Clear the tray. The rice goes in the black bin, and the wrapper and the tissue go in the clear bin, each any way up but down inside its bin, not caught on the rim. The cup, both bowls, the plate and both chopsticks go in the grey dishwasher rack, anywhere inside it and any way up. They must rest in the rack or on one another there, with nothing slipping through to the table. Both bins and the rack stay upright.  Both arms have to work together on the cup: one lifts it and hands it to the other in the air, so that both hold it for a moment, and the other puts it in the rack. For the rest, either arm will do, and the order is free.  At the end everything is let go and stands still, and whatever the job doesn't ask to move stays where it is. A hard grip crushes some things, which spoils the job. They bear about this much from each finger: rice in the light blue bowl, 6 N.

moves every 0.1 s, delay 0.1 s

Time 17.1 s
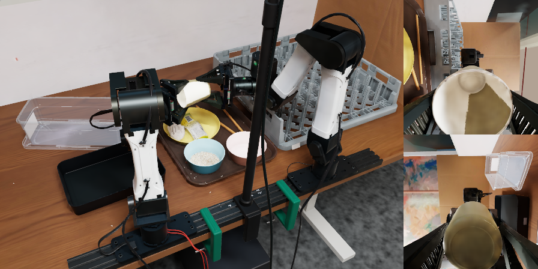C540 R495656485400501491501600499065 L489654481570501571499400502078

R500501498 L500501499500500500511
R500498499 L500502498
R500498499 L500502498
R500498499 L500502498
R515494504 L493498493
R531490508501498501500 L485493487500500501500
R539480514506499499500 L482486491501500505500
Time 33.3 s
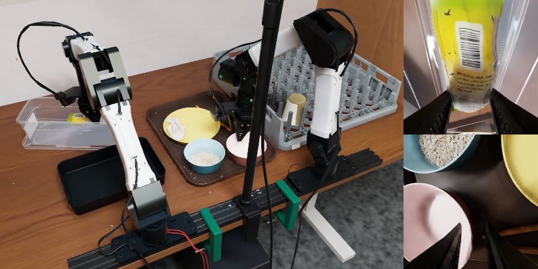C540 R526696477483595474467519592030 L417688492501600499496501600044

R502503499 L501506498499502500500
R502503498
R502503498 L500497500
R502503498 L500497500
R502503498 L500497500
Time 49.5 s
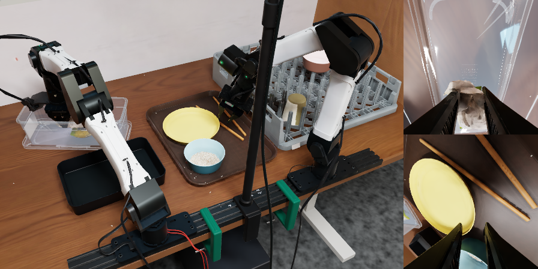C540 R516688489463592512587539469028 L392691491495600507497493600028

R502500500 L499498501
L499498501
L499498501
L499498501
L499498501
L499498501
L499498501
L499498501
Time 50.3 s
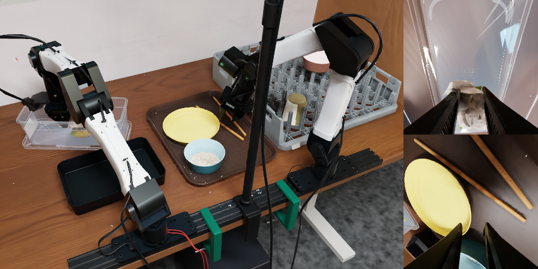C540 R517689489464593512587538469028 L392691491495600507498493600028

R500498501 L499498501
R500498500 L499498501
R500498500
R500498500
R500497501
R500497501
R500498501
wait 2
R494506499
R488514497
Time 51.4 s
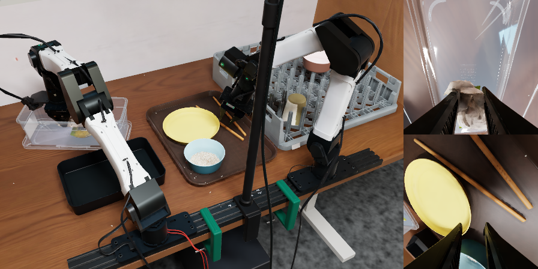C540 R517689489463592512587539469028 L391690492495600508498492600028

R486523496
R489533495497501497500
R493536497497501496500
R495534498497501497500
R498524499497501497500
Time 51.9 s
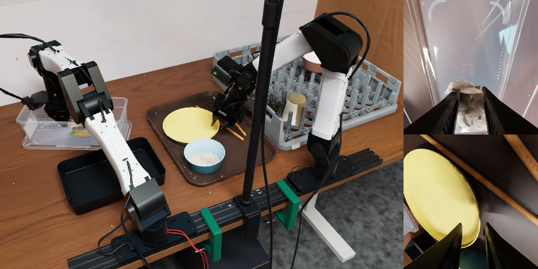C540 R510696489460591514586542471028 L391690492495600508498492600028

R502516497497501497500
R502509498498501497500
R501508498498500498500
R501508498498500498500
R501508498498500498500
R501508498498500498500
R501508498498500498500
R501508498498500498500
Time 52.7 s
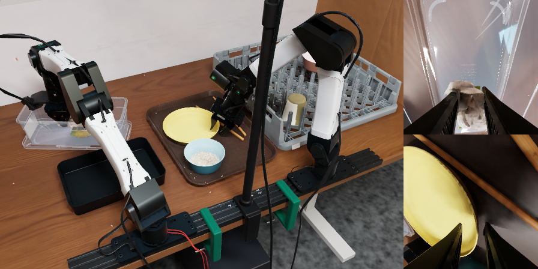C540 R510699489461591514586541470028 L391690492495600508498492600028

R501506498
R500503499
hold
hold
R499501499499500500495 L500500500500500500514
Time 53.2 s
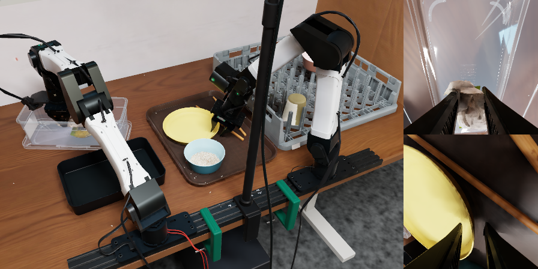C540 R510700489463592513587539470028 L391690492495600508498492600028

R499501499499500499495 L500500500500500500514
R499501499500500500492 L500500500500500500508
R499499500500500500492
R499499500500500500492
R500499500500500500493
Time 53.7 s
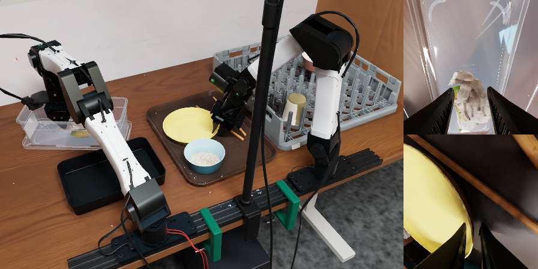C540 R510701489463592512587539470016 L391690492495600508498492600041

R500499500500500500494
R500499500500500500495
R500499500500500500495
R500499500500500500495
hold
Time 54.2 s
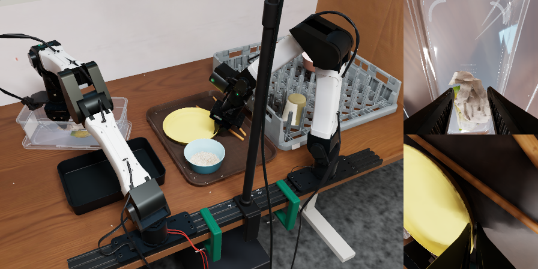C540 R510701489463592512587539469006 L391690492495600508498492600041

hold
R495474504502500503506 L499480501503500503500
R490448508504500505500 L499460502507500505500
R500427514504499507500 L499444501510500508500
R508417522505499511500 L500428501512500510500
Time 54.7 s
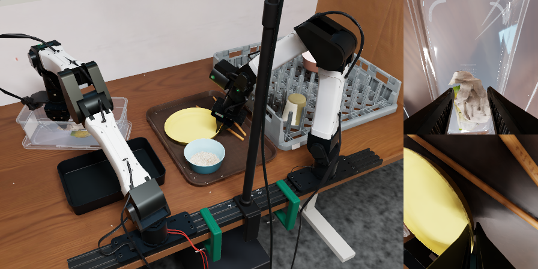C540 R512696487466594510588535468005 L391689492494599508498492600041

R523417530506501511500 L496423491511500513500
R535423534507502510500 L493431481507501515500
R543433535507503509500 L491444463502504516500
R547439536507502508500 L490453449499508517500
R551453539505502506500 L490459438496511517500
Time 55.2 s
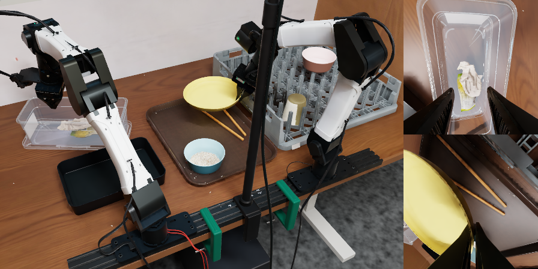C540 R530672497465593514584537460005 L389667487481596519502481598041

R553465541504501505500 L491460434495513517500
R557473542505501505500 L492465433493514517500
R558478542506500505500 L493470433492515517500
R560483542506499505500 L496475436494517515500
R560485542507499505500 L499478440495519514500
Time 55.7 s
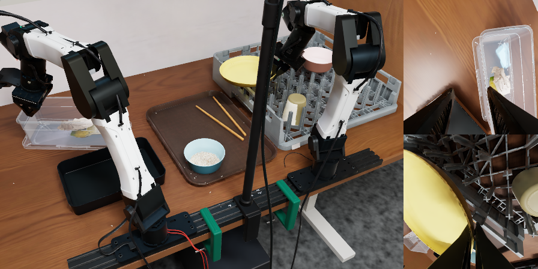C540 R558663513467593518577537448005 L384656461466592519517486598041

R552490539507498504500 L500482446495518513500
R545494534507498504500 L502486453495517512500
R532496530509497504500 L503493461495515510500
R525497529510497503500 L503498467495514509500
R516508520507497504500 L504506478497511507500
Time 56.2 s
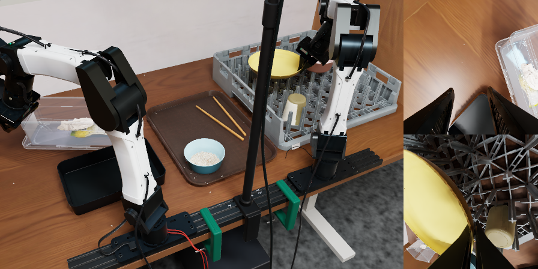C540 R580666525468592521574539445005 L380652439455587519533496594041

R511519510503498504500 L505512485498509505500
R505524504501498505500 L507517493498507501500
R500527499499498505500 L506518497497505498500
R497519499499500503500 L505510500499503499500
R497509499499501500500 L504507500
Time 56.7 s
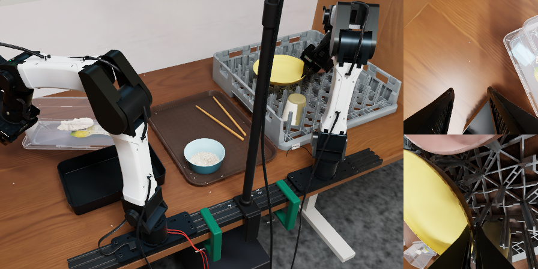C540 R584675528467592522575540447005 L380657435455587520540500592041

R497502500 L505507500
L505507500
R498500502 L505506500
R498499502 L505506500
R498499501 L505506500
